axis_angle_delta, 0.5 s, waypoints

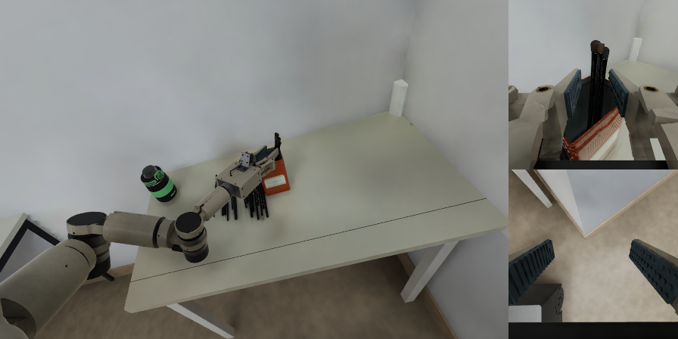R 449 -434 -202, 41 -2 -91, -1 -100 2, 76. L 711 339 158, 97 -7 -22, -7 -100 0, 31. Base. Head 32 50. Camera 297 22 624, 51 49 -70, 47 -85 -25

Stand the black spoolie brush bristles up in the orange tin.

right position: 0.0 0.0 0.0
left position: -1.6 0.1 0.8; rotation: -0.91 -0.08 0.40 0.1; gripper: 3.6
base: 0.0 0.0 0.0
